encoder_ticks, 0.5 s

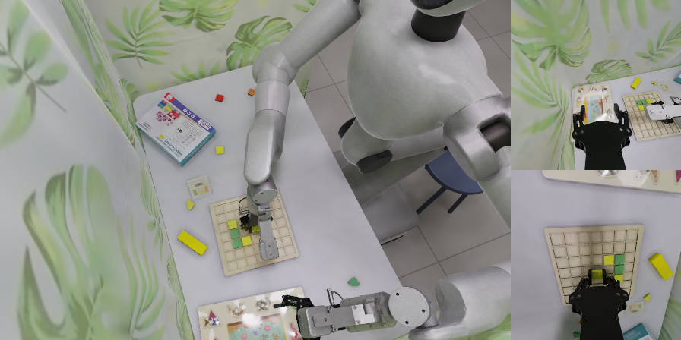R joints 49 -2 -72 -69 -22 68 65, 395 115 36, 9 14 -99, 99 -9 8, 24. L joints 30 56 -31 -122 -65 48 1, 428 378 242, 78 -14 -60, -17 -99 1, 71. Camera 482 351 985, -14 -39 -91, -94 34 0
2610,2021,1233,1264,1799,2816,2782,24,2394,2691,1699,662,1311,2590,2059,71

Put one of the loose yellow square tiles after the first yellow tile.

2614,1968,1241,1328,1801,2801,2759,13,2394,2691,1699,662,1311,2590,2059,71
